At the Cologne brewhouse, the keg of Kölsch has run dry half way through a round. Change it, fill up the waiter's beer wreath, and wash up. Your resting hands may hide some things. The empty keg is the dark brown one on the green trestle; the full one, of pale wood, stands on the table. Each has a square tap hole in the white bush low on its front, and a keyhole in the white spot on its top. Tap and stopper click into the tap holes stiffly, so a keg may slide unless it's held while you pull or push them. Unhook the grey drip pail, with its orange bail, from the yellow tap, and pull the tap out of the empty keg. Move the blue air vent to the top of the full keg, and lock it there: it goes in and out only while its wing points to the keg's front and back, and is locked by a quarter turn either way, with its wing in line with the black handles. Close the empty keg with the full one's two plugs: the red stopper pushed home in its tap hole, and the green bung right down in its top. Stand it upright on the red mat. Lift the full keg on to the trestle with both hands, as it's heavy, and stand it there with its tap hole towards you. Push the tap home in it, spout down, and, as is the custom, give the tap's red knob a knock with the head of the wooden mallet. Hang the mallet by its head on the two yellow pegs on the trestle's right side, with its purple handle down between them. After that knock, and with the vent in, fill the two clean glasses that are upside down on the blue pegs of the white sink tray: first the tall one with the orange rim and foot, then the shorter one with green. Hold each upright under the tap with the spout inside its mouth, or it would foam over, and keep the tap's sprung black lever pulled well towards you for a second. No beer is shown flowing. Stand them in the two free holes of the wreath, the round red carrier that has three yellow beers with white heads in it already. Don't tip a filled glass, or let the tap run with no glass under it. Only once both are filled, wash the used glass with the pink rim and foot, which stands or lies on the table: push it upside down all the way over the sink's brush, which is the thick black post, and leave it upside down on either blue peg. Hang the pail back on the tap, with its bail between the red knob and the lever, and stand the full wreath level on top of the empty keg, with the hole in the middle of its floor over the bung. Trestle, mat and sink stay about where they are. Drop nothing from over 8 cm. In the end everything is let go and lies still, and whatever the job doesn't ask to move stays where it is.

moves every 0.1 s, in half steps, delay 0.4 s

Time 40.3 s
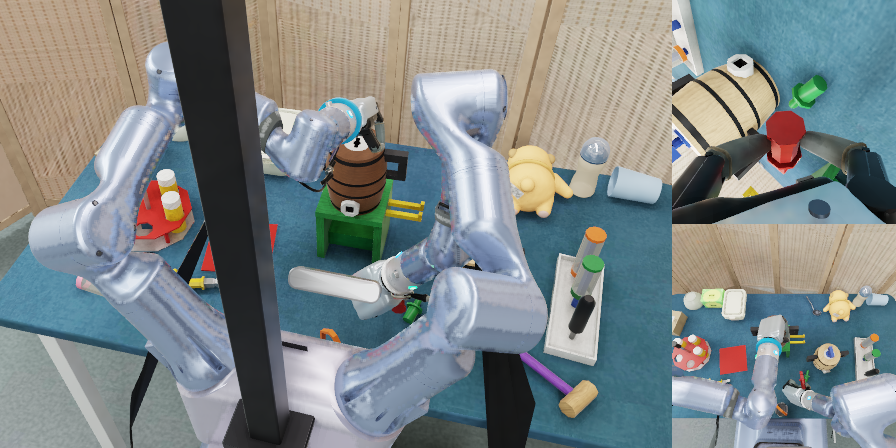C546 R526737429557566548424565501019e537615410 L518686472552585495507502600000e442629441

R448464547507506503490 L466532522
R468478530505504503490 L486522510
R471480525504504501490 L496518501
R471480523504506501490 L501516496
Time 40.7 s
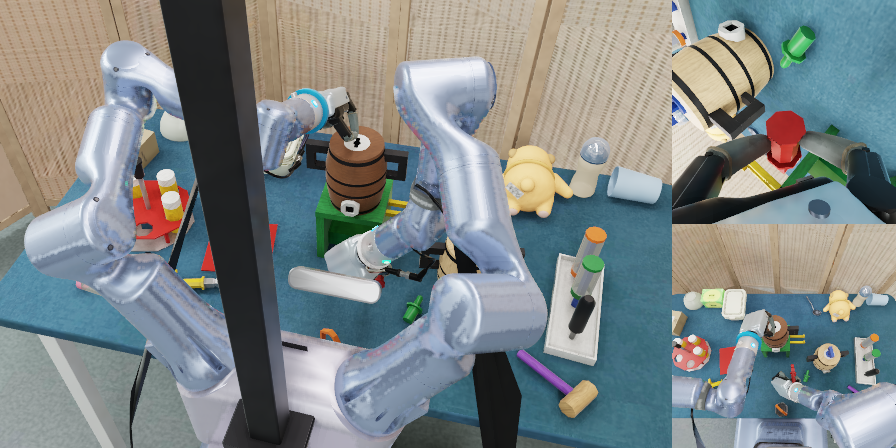C546 R517731438559566547424564506019e532609406 L507687480557582495507502600000e428630443

R464476529507504503490 L501522494
R480488513 L500512498
R484490510 L500508498
R482490510502502501490 L499510496
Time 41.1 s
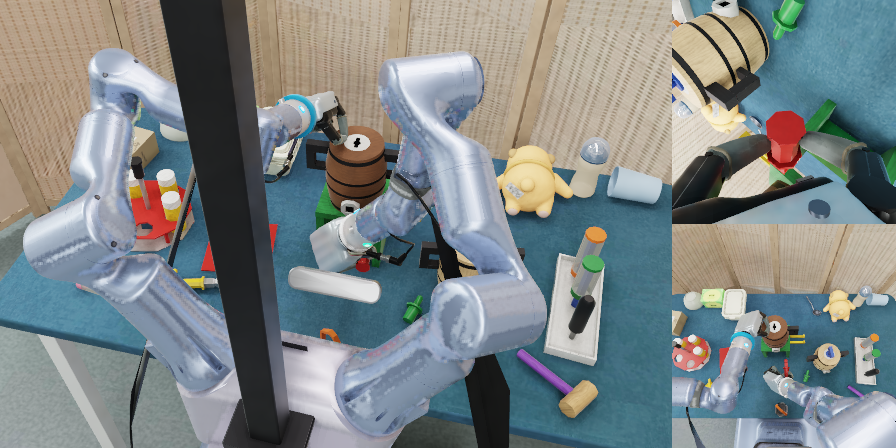C546 R511726445560565546424564511019e527607404 L504691482558581495507501600000e423633443

R479486513 L497512495
R482490512502502501490 L496514493
R486492510 L496514493
R484492510502502501490 L496516493
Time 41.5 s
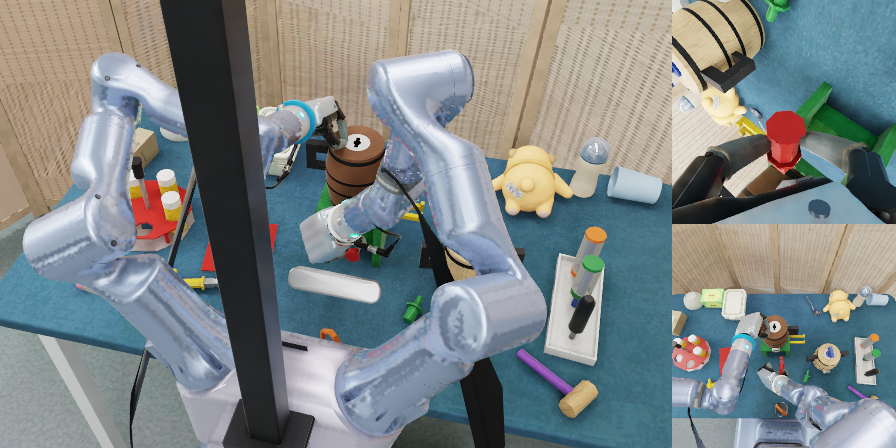C546 R507723448561564547423563514019e524605402 L504693482559581495507501600000e423634443

R485492508 L496518491
R487492507502502501490 L496518491
R493494506 L496518491
R495496503 L496518491
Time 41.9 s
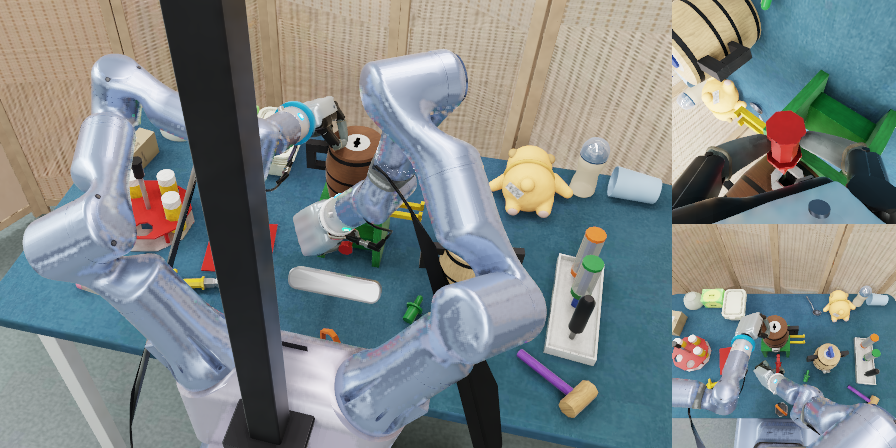C546 R504721450561564547423562516019e522605401 L504693482559581496507500600000e423635443

R499498502 L496518491
L496518491
L496518491
L496518491
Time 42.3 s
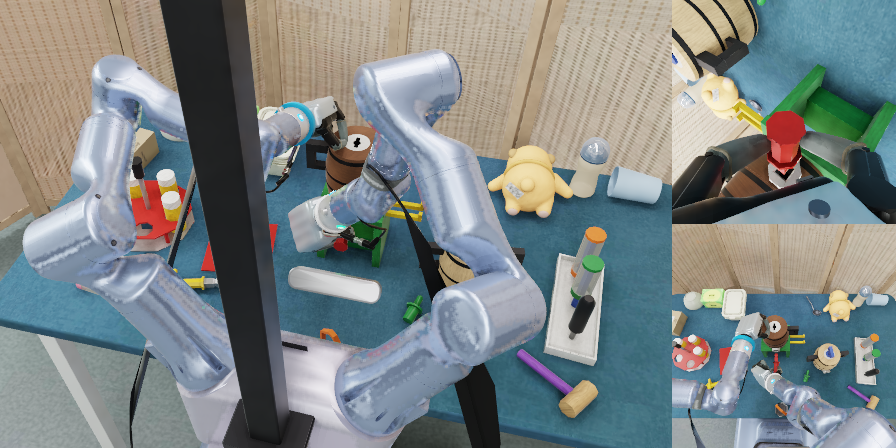C546 R502720451561564547423561517019e521604400 L504693482559580497507499600000e423635443

L496518491
L496518491
L496518491
R500500510 L492526485
R503500520 L490536482
R504500526 L490534482
R504500526 L490532484493500504500
R502498526 L490532484493500504500
R502496524 L490532484491500506500
R501496522 L490532484491502506500
